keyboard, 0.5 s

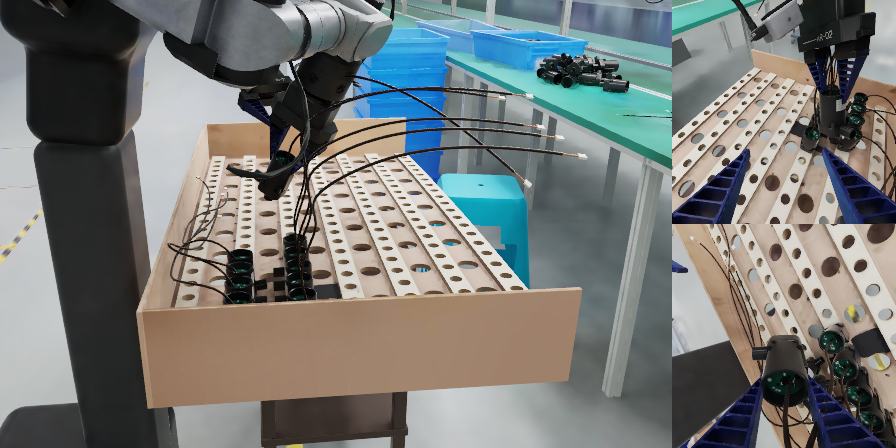R -92 319 1104, -39 86 33, 79 50 -35, 43. L -91 279 1255, 51 43 -74, -82 -1 -57, 77. Camera 558, 0 37 93, 100 0 0

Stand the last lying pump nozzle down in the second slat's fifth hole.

R> a52 f34 s9 k10 q21 l20 x43 L> d26 r1 w72 x6
